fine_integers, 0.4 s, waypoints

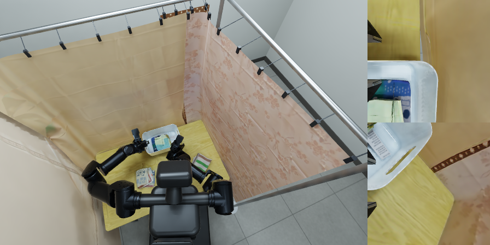R 474 -20 107, 66 -27 -70, -47 -87 -12, 52. L 471 271 114, 44 1 -90, 29 -95 13, 52. Camera -88 -40 1470, 49 -1 -87, -2 -100 0
47429,-1952,10702,27161,-7637,11797,5180,47133,27106,11363,29647,4815,6871,5188

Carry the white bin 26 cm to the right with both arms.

47635,-1839,10591,27138,-7685,11836,0,47091,26977,10947,29660,4815,6894,0
